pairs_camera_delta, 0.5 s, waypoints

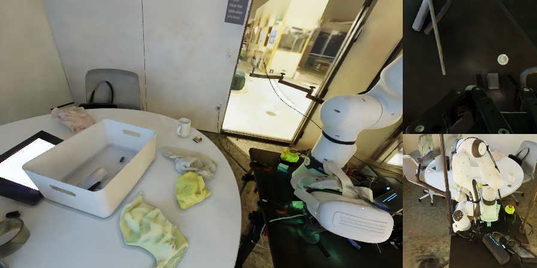R 652 372 571, -44 57 69, 64 -34 69, 33. Camera 594, 14 -84 -53

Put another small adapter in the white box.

position x=-1 y=-1 z=+0 rotation rx=-0.3 ry=-0.2 rz=-0.1 grip=-33
